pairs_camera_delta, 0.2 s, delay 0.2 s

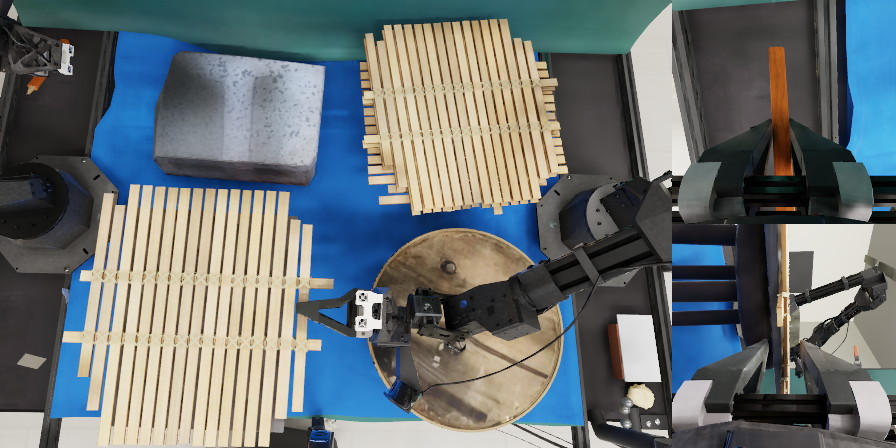R -40 115 588, -100 -4 -3, 4 -25 -97, 24. L -494 -274 766, -1 -11 99, 99 10 3, 11. Camera 791, 5 -23 -97

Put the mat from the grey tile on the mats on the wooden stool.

R: position x=-1 y=+1 z=+1 rotation rx=+0.6 ry=+0.0 rz=+0.0 grip=-24 | L: rotation rx=+0.0 ry=+0.1 rz=+0.0 grip=-11
